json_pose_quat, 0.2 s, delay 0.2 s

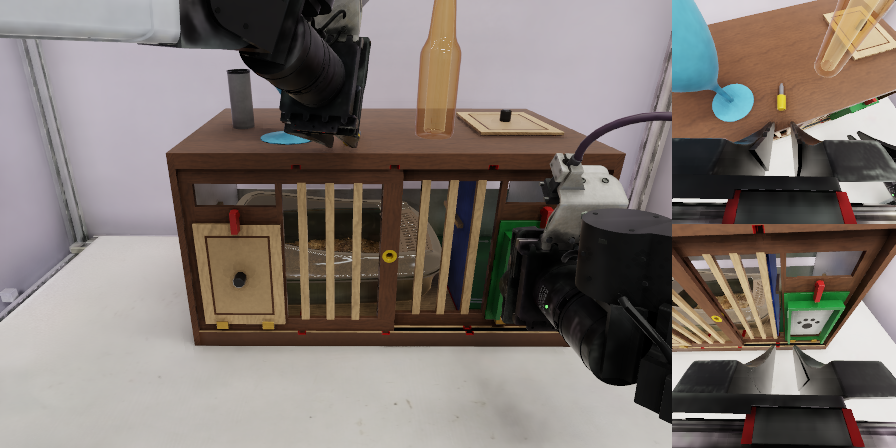R 314 -197 156, 100 1 -9, 1 -100 0, 28. L 389 14 309, 88 -29 -39, -31 -95 -1, 28. Camera -145 6 425, 92 2 -40, 2 -100 0
{"right": {"position": [0.314, -0.197, 0.156], "rotation": [0.003, -0.737, -0.005, -0.676], "gripper": 0.028}, "left": {"position": [0.389, 0.014, 0.309], "rotation": [0.084, 0.821, -0.134, 0.548], "gripper": 0.028}}

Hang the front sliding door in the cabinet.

{"right": {"rotation": [0.002, -0.737, -0.005, -0.676]}, "left": {"position": [0.393, 0.012, 0.313], "rotation": [0.087, 0.818, -0.134, 0.553]}}
